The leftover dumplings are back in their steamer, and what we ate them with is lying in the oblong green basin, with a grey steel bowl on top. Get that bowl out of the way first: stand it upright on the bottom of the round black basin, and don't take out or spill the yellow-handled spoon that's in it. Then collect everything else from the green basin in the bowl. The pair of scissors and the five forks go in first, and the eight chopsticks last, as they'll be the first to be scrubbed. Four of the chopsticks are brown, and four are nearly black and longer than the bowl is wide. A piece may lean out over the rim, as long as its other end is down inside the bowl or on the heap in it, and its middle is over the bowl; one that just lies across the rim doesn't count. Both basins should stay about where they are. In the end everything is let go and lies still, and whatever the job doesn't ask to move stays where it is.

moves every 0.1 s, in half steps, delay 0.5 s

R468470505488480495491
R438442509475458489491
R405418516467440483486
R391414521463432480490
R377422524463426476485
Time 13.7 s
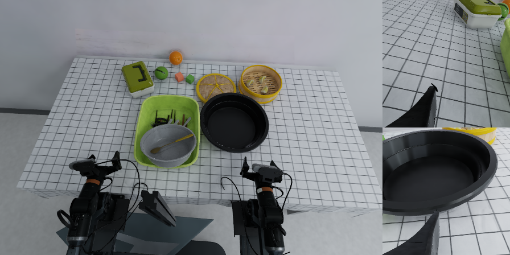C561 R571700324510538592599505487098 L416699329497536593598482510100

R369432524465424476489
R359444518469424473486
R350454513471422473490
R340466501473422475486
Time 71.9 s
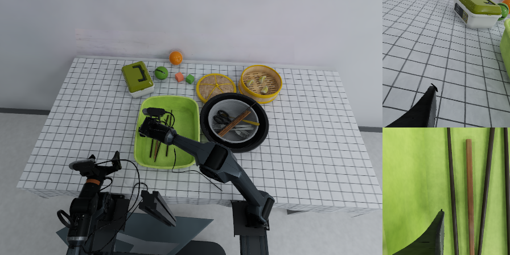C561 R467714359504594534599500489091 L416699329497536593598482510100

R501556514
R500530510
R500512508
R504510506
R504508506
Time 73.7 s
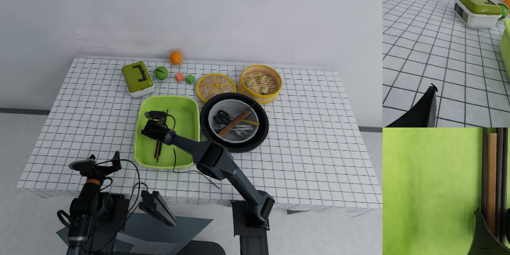C561 R467726362504594533600499490023 L416699329497536593598482510100

R498404500504500506490
R494412500506498508490
R492434498504498508490
R492458496502498506490
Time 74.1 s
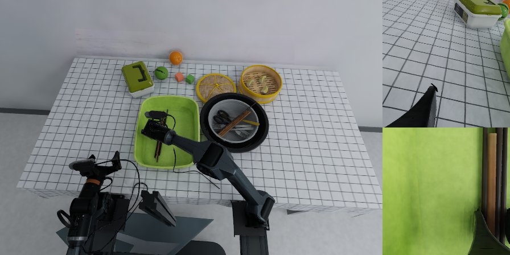C561 R467726363504594533599499490022 L416699329497536593598482510100

R492470496502496506490
R492472494502496506490
R492474494502498506490
R494478494
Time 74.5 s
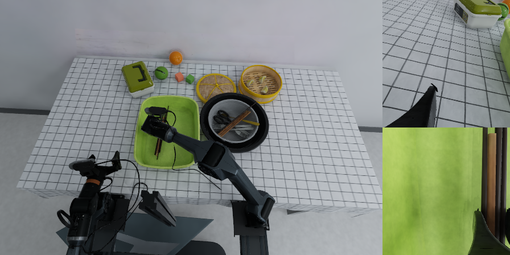C561 R468718363505594534599499488022 L416699329497536593598482510100

R496486496
R498492496
R498496498
hold
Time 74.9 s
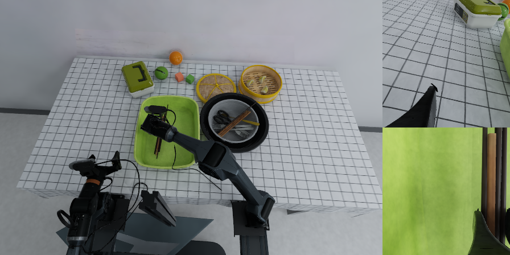C561 R468716364504594534599500489022 L416699329497536593598482510100

hold
hold
R536470506506512502490
R575440517512524505490
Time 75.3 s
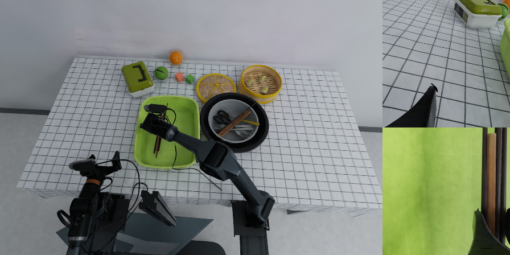C561 R468714363503594535599501489022 L416699329497536593598482510100

R611410529518538509490
R632392544527546513490
R650404551526550509490
R662422551522552505490
R672454550516550499490
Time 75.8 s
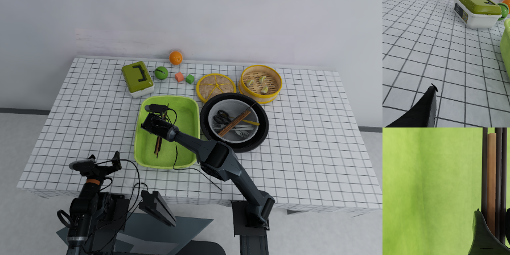C561 R472711362504594535599501485022 L416699329497536593598482510100

R680476550512550495490
R684492548508550492490
R684498546508550490490
R684504546506548490490
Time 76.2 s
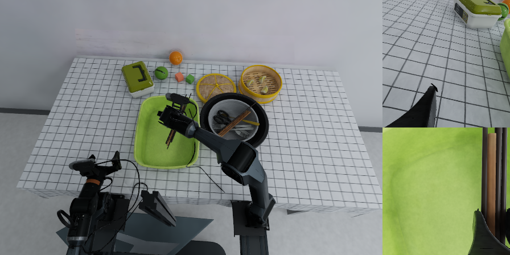C561 R495694368510589545591509460022 L416699329497536593598482510100

R686506544505548488490
R664544539497542488490
R642578534491536488490
R587600522488520491490
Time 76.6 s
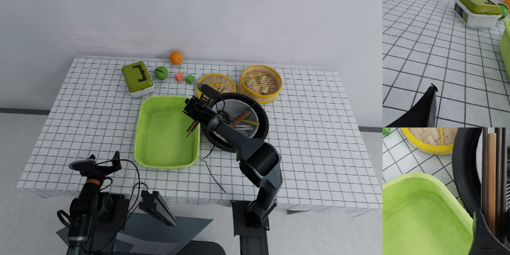C561 R524690375525586543577509437022 L416699329497536593598482510100

R543610514484508493490
R514576509490502496490
R504542508
R504518506500500500514
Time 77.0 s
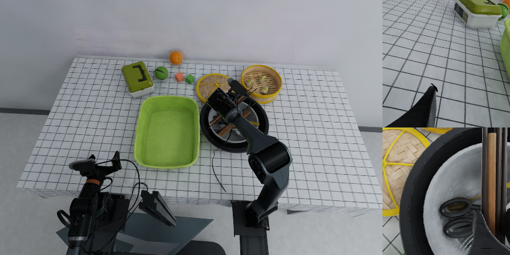C561 R554696380542585533557503418022 L416699329497536593598482510100

R506512506500500498514
R506512506500500498511
R506512504
R506512504
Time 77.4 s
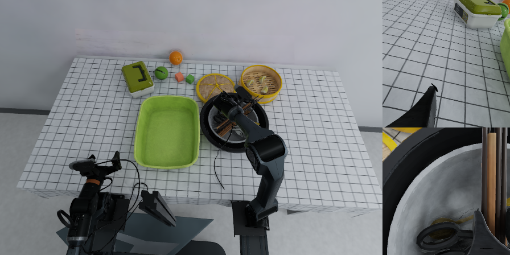C561 R557707381544586527556497417022 L416699329497536593598482510100

R504510502
R504506502
hold
hold
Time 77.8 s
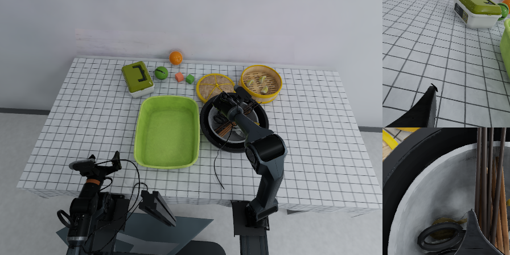C561 R557707382543586527556498417034 L416699329497536593598482510100

hold
hold
R488454491510500502500
R477406481518500505500
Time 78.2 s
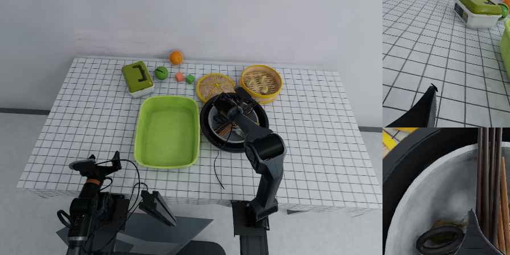C561 R558708382544586527556497417034 L416699329497536593598482510100

R494370448517486515500
R512354419511472526500
R549376388500454538506
R572404373492442546506
R567430385494442544508
R550442402500444542505
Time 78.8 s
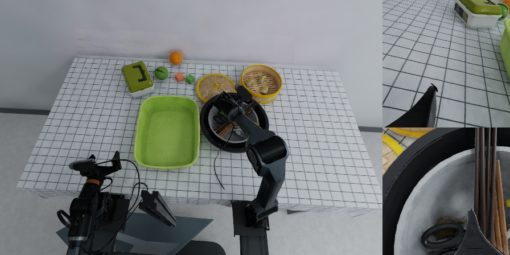C561 R556698380541585534558505418034 L416699329497536593598482510100

R519462439501462528500
R497480468503476516500
R485490489502488508500
R488492495502494504500
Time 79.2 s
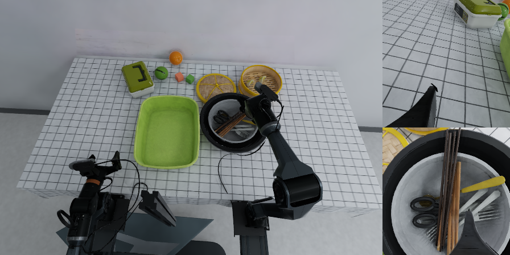C561 R570679360508592538574520436043 L416699329497536593598482510100

R490492496
R490492494
R492492496
R494494498
